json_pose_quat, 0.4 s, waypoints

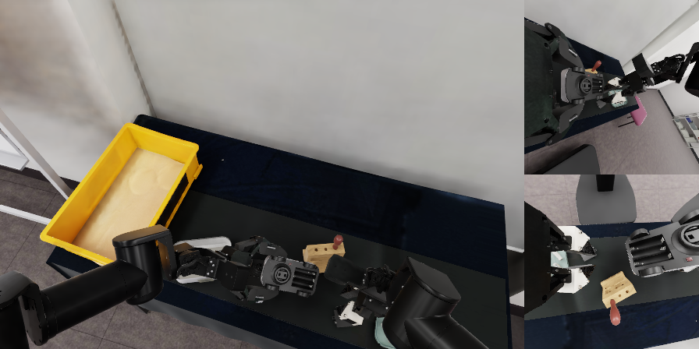R 473 -109 50, 9 19 -98, 99 -10 7, 30. L 453 56 193, 31 -78 -55, -90 -5 -44, 76. Camera 179 20 1058, 51 17 -84, 31 -95 0
{"right": {"position": [0.473, -0.109, 0.050], "rotation": [0.039, -0.735, -0.670, -0.098], "gripper": 0.030}, "left": {"position": [0.453, 0.056, 0.193], "rotation": [0.152, 0.566, -0.674, 0.451], "gripper": 0.076}}

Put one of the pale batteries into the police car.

{"right": {"position": [0.487, -0.161, 0.049], "rotation": [0.039, -0.858, -0.498, -0.120], "gripper": 0.029}, "left": {"rotation": [0.153, 0.566, -0.673, 0.451], "gripper": 0.036}}
